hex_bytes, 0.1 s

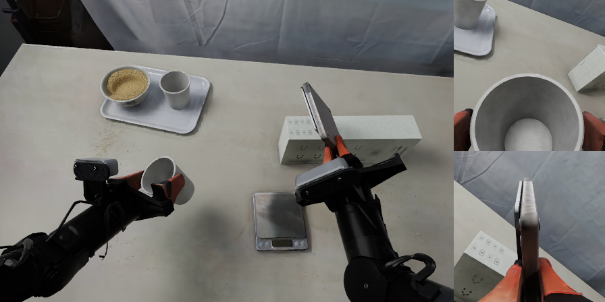R 181 437 261, -1 18 98, 78 -61 12, 11. L -123 501 231, 49 46 74, 86 -42 -30, 77. Camera 642, 0 86 50, 100 0 0

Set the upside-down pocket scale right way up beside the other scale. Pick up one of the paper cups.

82D7BB7D582A8088E5FFF8367F480F80382576E3E1
